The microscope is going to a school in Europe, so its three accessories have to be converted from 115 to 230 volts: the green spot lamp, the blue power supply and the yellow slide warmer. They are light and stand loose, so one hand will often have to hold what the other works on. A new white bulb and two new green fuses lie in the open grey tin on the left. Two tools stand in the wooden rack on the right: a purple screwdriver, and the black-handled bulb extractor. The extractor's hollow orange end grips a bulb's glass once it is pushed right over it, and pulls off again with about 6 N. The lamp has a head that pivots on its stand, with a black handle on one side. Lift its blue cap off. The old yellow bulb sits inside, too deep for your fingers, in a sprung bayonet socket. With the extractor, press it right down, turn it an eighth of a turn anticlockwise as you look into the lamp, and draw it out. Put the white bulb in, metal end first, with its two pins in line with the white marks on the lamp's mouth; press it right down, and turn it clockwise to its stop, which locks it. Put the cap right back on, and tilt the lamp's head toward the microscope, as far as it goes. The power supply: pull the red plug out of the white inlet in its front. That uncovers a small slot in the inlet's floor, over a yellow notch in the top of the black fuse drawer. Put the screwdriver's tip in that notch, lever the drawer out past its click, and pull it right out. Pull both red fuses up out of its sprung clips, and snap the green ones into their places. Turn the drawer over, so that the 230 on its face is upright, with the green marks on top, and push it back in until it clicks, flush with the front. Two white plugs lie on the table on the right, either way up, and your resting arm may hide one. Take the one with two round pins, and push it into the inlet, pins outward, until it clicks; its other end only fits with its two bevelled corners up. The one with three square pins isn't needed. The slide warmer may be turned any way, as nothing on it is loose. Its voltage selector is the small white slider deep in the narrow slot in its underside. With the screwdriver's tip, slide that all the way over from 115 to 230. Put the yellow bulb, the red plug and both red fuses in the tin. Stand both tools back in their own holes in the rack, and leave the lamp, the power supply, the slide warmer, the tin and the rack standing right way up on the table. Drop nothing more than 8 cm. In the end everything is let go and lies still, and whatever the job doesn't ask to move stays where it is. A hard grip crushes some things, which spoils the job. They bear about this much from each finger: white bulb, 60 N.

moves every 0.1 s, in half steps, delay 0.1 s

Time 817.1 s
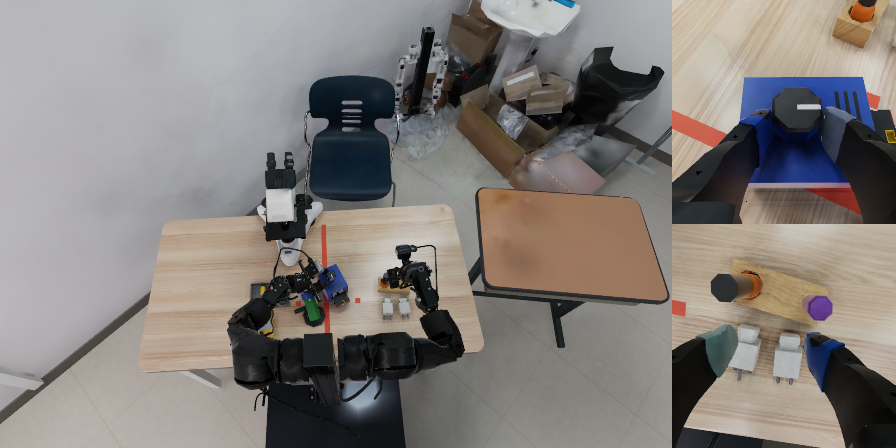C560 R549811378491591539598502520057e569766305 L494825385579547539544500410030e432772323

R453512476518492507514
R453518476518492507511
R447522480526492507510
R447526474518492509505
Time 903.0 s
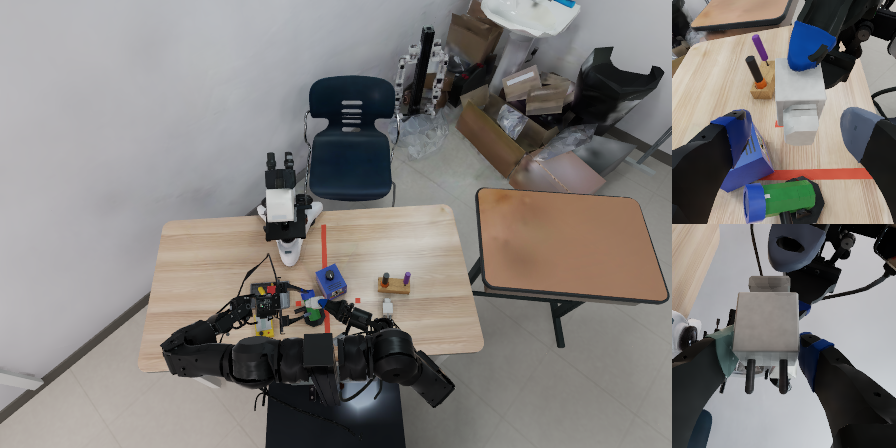C560 R482786348408499539491403477036e562772284 L479785346595526516511521403058e400747300

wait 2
L508502500
L514504503
L516506503500498500500
L514508503
L514508501500496498500
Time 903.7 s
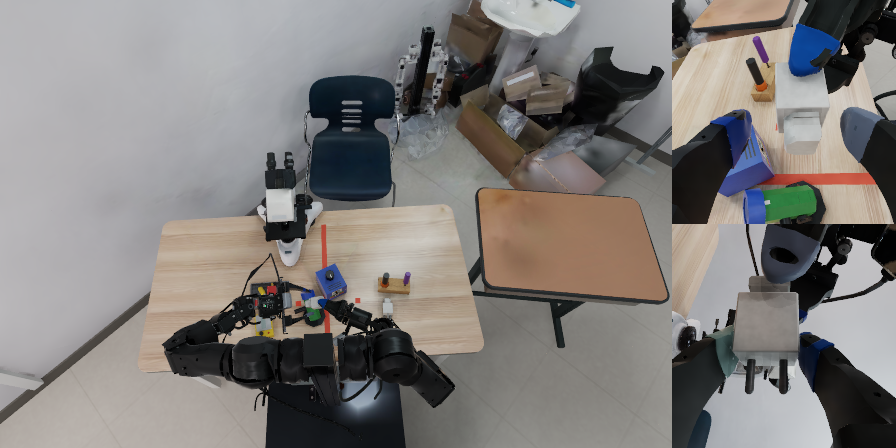C560 R482786348408499539492403477036e562772284 L482786347595525517512522403058e401748301

L514506499
L510506498
L506506500
L502506500498500502460
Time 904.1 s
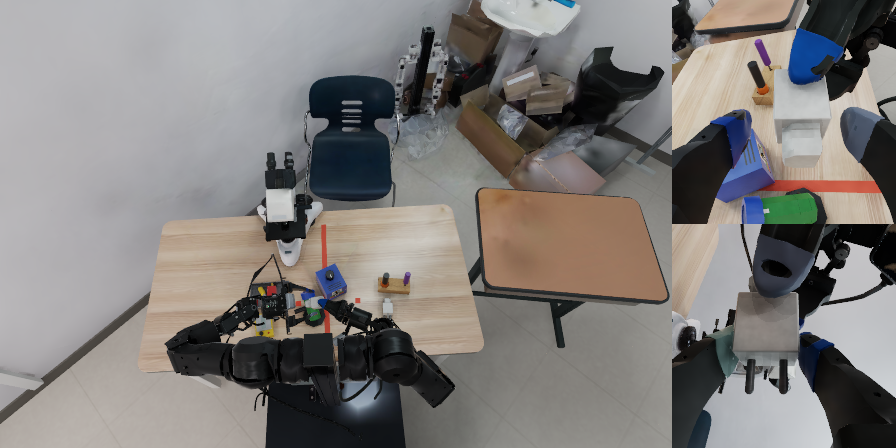C560 R482786348408499539492403477036e562772284 L484786347595524518513522403058e402750301

L500504500498500502460
L500504500500500500460
L500504500500498500469
L500502502500498500469
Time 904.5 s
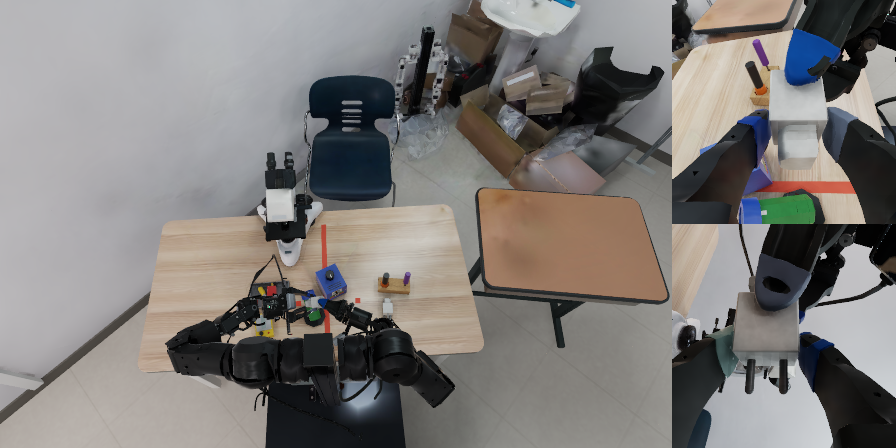C560 R482786348408499539491403477036e562772284 L484786346595524518513521403032e402750301

L500502502500500502469
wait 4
R500500500500500500529
R500500500500500500529
R500500500500500500524
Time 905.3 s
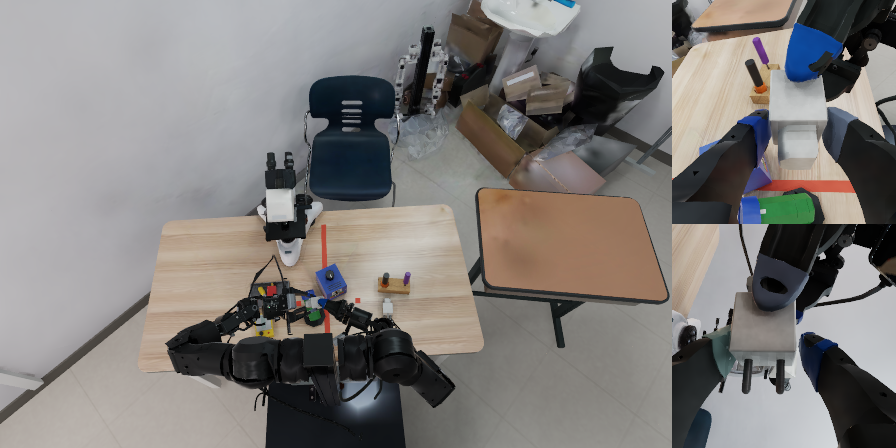C560 R482786348408498539492403476058e562772284 L484787347595526518513520403032e402750301

R502504502498502500506 L500494498
L500494498
hold
hold
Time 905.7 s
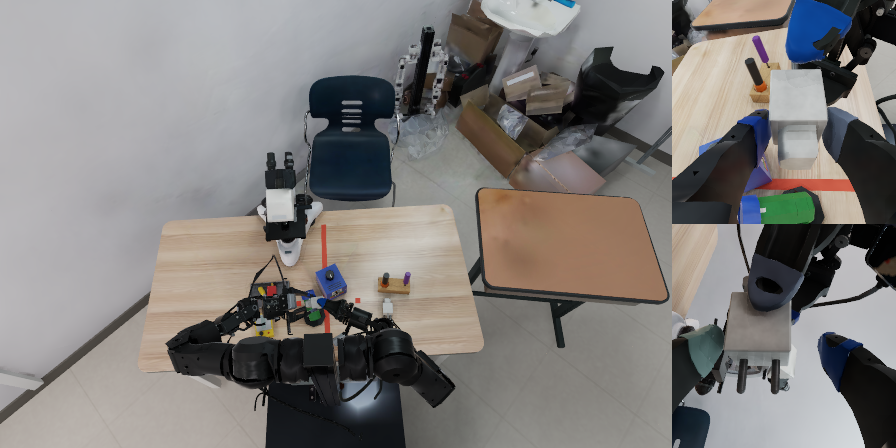C560 R482786348408498539492403476064e563771283 L484787347595525518513520403032e402750301

R504502500484502497500 L498500500518498501490
R504502500466504497500 L498500500534496503490
R504496498462504496500 L498500498536494504490
R506496500464506496500 L500498496536496502490
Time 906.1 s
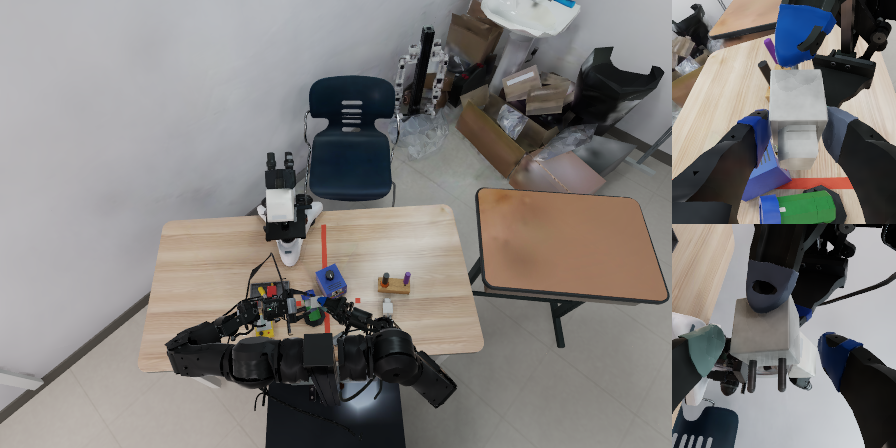C560 R483787348409508541490401497064e564770283 L484787347594523525515539409032e401750300

R506494502464506496500e518488509 L502498496536496502490
R504494502464504496500e515492513 L504498496536496502490
R502492502466502495500 L502500498536496502490
R502492502466504497500 L500504500536494504490
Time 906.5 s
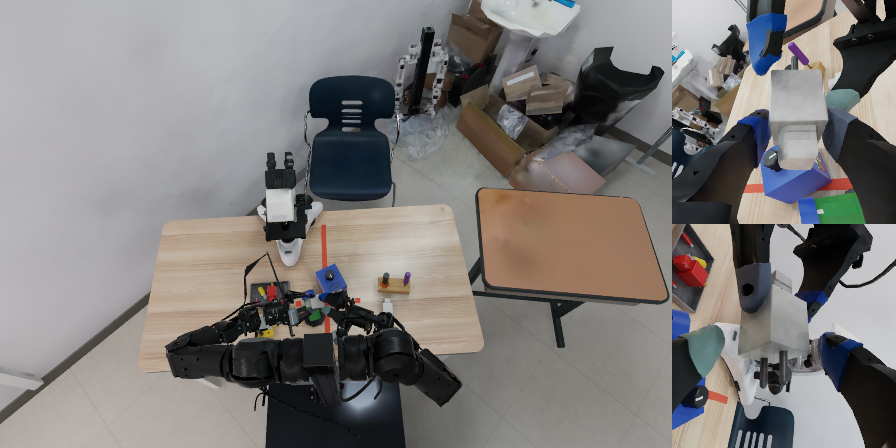C560 R483787347411522539487404526064e566769285 L484786347593516533516563424032e401750299

R504490504466506497500 L500504500536494504490
R504494504466506497500 L500504498536494504490
R502492504466504497500 L500502500536494504490e507516486
R502492504466504497500 L500502500536494504490e507518486
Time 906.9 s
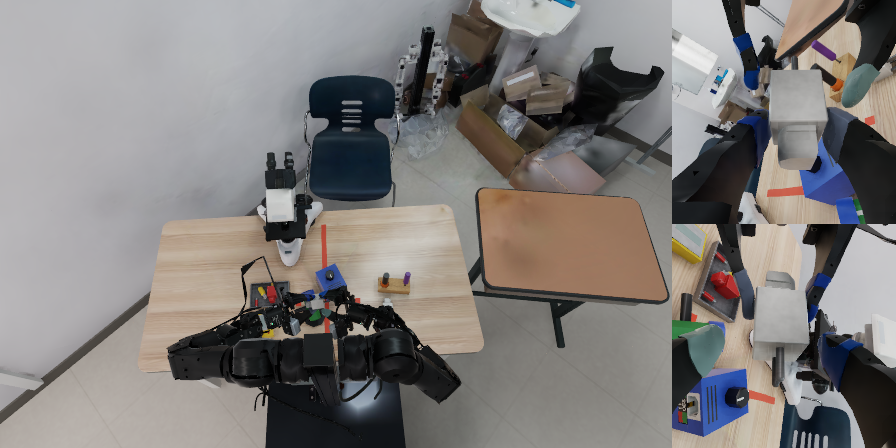C560 R484787347413536534485416552064e566770287 L484786347592509539516582444032e402752297

R502490506466506497500e499506530 L498500504538492502490
R502490506466506497500e524486551 L498500504538492504490
R504496504466504495500 L498500504538492504490
R508504500464502492500 L498498504538492502490
